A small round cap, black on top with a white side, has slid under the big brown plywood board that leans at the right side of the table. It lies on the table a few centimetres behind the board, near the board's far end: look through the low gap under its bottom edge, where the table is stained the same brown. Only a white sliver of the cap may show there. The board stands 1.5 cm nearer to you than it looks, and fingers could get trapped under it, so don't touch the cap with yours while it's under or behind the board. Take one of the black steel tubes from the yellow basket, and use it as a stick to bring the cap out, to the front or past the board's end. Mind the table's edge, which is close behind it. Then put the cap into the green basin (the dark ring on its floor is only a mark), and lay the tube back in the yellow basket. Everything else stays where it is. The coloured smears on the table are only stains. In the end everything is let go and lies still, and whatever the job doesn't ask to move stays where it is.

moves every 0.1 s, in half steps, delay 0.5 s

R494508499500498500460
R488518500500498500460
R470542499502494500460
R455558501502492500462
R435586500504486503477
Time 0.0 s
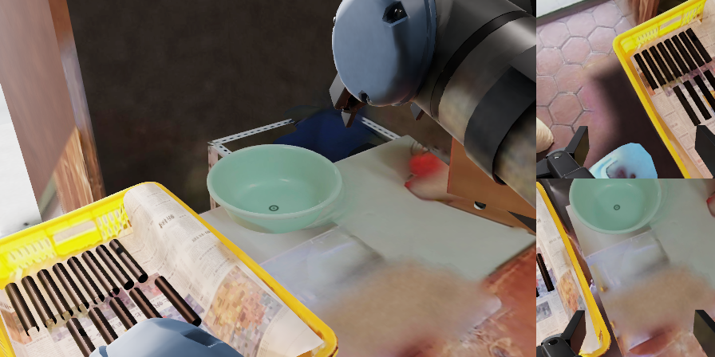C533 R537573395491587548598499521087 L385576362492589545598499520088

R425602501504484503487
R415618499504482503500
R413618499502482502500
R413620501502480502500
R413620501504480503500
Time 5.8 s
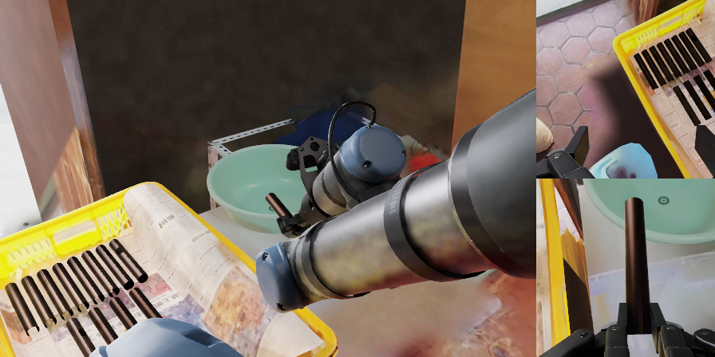C533 R519642426478581554592500539021 L385576362492589545598499520088

R656500536502532500490
R655506534502532500490
R657510532504532501490
R654530523504532501490
R653544519504532501490
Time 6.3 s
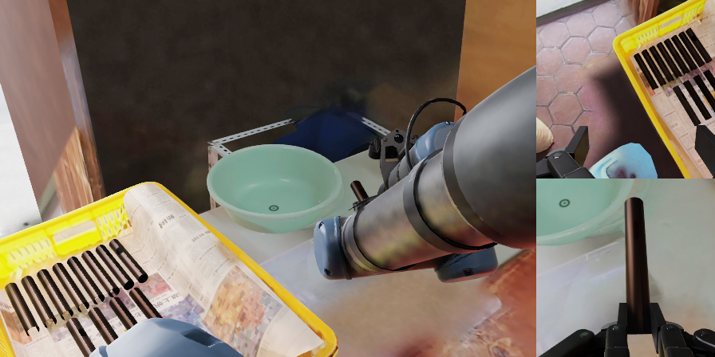C533 R559642436494580560599499511021 L385576362492589545598499520087

R642564507502528500490
R635572502504526499490
R612574495504520499490
R592568496504518499490
R559548495502512500490
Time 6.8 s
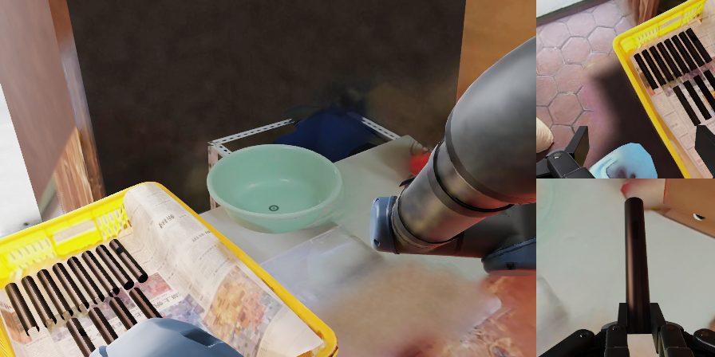C533 R591645442507579561599500488021 L385576362492589545598499520087

R539532498500508500490
R516512498
R506506501
hold
hold
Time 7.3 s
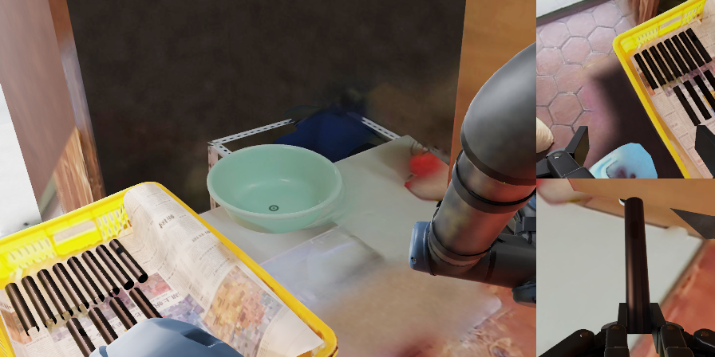C533 R618661442519577561595500470021 L385576362492589545598499520087

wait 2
R497512504498502502490
R495522507495502503490
R490540515491506505490
R487550518487508504490
R492546525490508502490
R501532531491504503490
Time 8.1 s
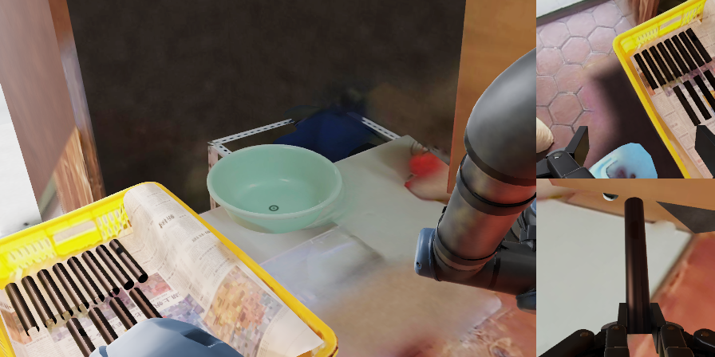C533 R620663442520577561595500468021 L385576362492589545598499520087

R511514536
R512504538
R519500545
R522500554
R525502562
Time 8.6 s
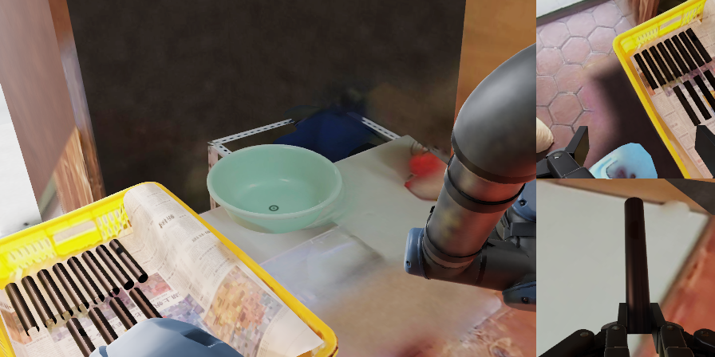C533 R619672446521582554593500464021 L385576362492589545598499520087

R525502562
R525502562
R525500562
R511500550
R499500536
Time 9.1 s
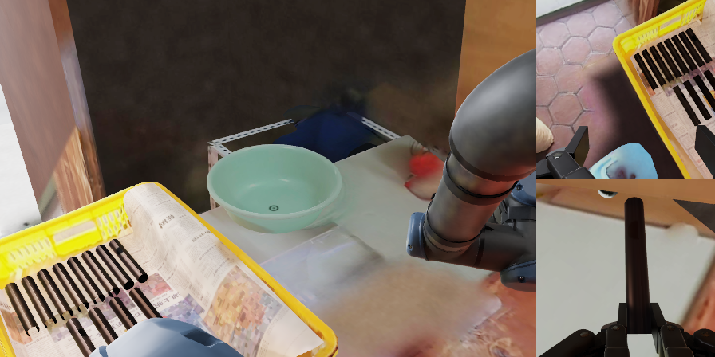C533 R623673458520582553593500464021 L385576362492589545598499520087

R474502524500496500490
R458502524500492500490
R438502525500484500490
R427502525500480500490
R417500526500476500490
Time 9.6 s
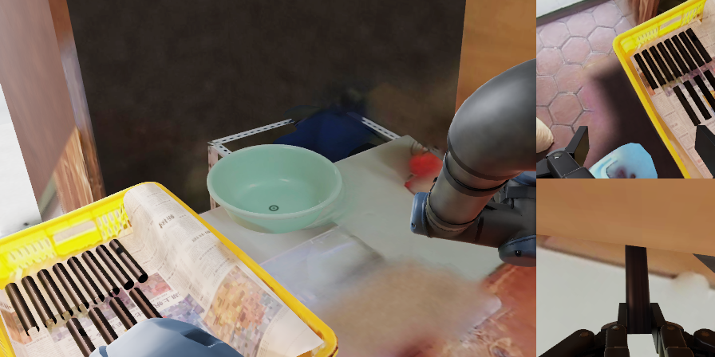C533 R626673470520582553593500464021 L385576362492589545598499520087

R413500525500474500490
R410498523500468500490
R410496521500466500490
R411496515500462500490
R414496509500462500490
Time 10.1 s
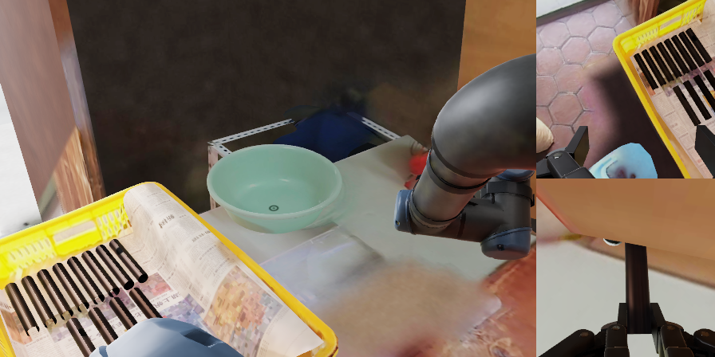C533 R613673476514582555597500475021 L385576362492589545598499520087

R437496505502468500490
R455496501502478500490
R482496501500490500490
R492498499
hold
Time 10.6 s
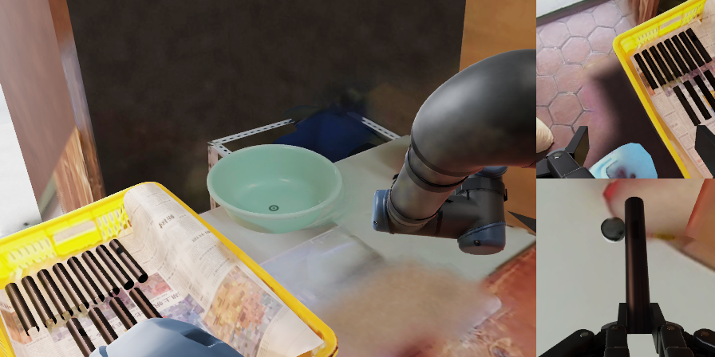C533 R593674480498582557600500502021 L385576362492589545598499520087

R500496500
R500496500
hold
hold
R500484500
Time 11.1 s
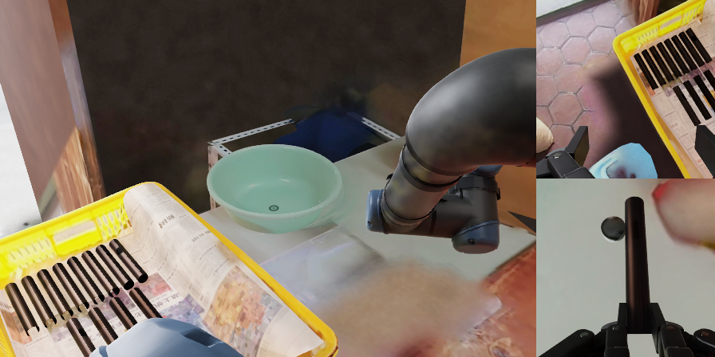C533 R587674481493582556599501512021 L385576362492589545598499520087

R500472500
R493442493
R486420488502498500490
R459402463502494500490
R438400442500490500490
R409406421500486500490
R399412418500486500490
R381440415500484500490
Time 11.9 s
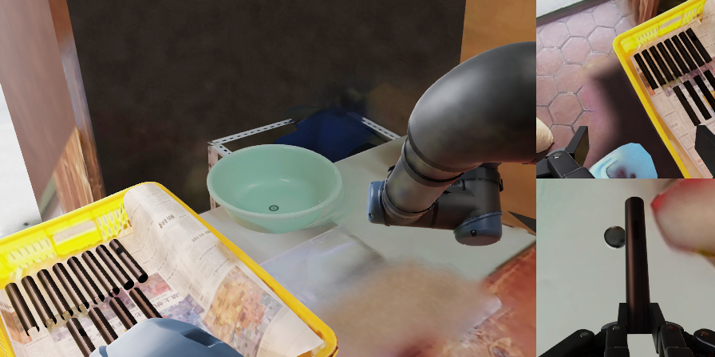C533 R586664480493582557599500512021 L385576362492589545598499520087

R373458418500482500490
R362484421500480500490
R360492422500480500490
R358500424500480500490
R358500424500480500490
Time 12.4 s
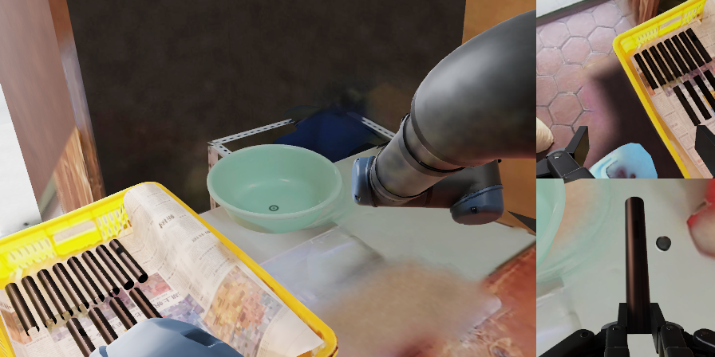C533 R567644463487582556598500522021 L385576362492589545598499520087

R358500424500480500490
R358500422500482500490
R358498422500482500490
R358500424500480500490
R358500424500480500490
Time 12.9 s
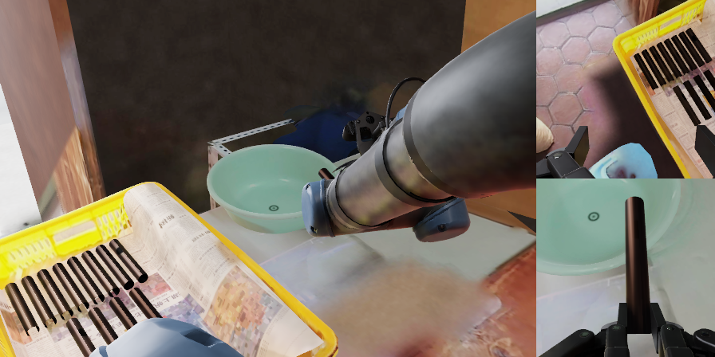C533 R538642447479582553593500536021 L385576362492589545598499520087

R358500424500480500490
R364508425500482500490
R368520425500482500490
R394550437500488500490
R415572447500492500490
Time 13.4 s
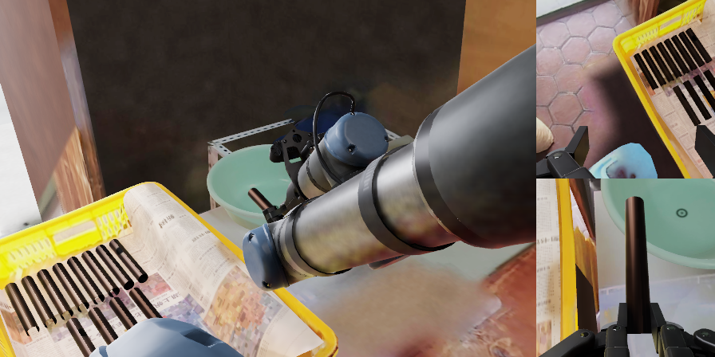C533 R502642428471582549586500552021 L385576362492589545598499520087

R445596461
R454602467
R469596475
R477580480
R488562488
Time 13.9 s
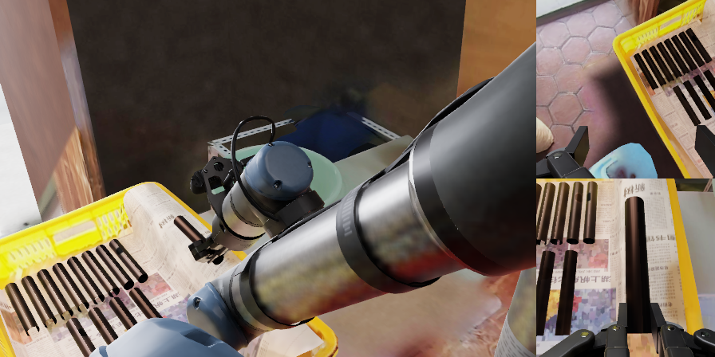C533 R476647413465582546579500561021 L385576362492589545598499520087

R495552493
R498542498
R500536500
R500522500498500500514
R500512500498500500512
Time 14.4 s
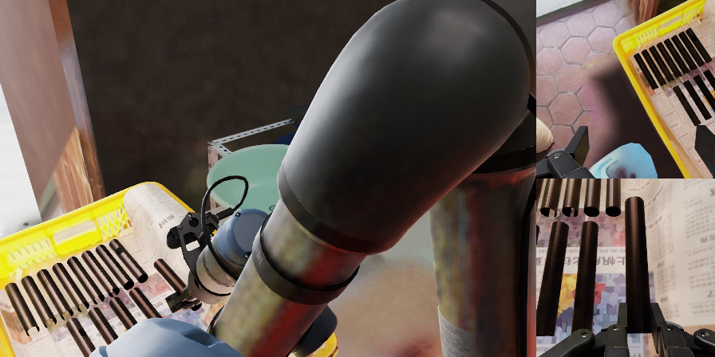C533 R467668407464582545579500562021 L385576362492589545598499520087

R500504500500500500512
R500502500500500500505
hold
hold
hold
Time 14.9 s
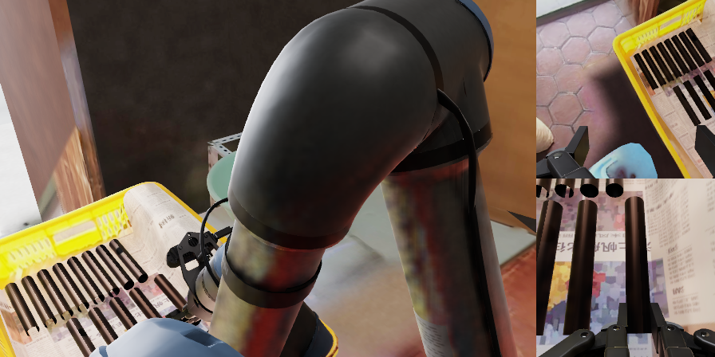C533 R467675406465582545579500562028 L385576362492589545598499520087

hold
R502488500
R502476498
R506444499
R510422500500502500500
